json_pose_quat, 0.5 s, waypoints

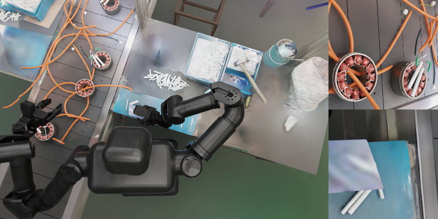R 240 4 71, 23 53 -82, 91 -41 -1, 54. L 286 433 196, 67 -27 -69, -39 -92 -2, 55. Camera 99 -124 1268, 14 0 -99, -1 -100 0
{"right": {"position": [0.240, 0.004, 0.071], "rotation": [0.167, -0.800, -0.519, -0.251], "gripper": 0.054}, "left": {"position": [0.286, 0.433, 0.196], "rotation": [0.068, 0.902, -0.186, 0.384], "gripper": 0.055}}

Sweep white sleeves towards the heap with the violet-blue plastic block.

{"right": {"position": [0.218, 0.095, 0.054], "rotation": [0.161, -0.834, -0.462, -0.254], "gripper": 0.014}, "left": {"rotation": [0.068, 0.902, -0.185, 0.384], "gripper": 0.056}}
